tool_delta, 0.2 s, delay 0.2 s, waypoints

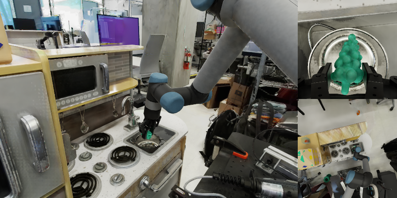R 11 464 723, -12 99 10, 68 1 73, 40. Camera 496, 1 36 93, 100 -3 0

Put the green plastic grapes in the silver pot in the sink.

R499502516500499500460
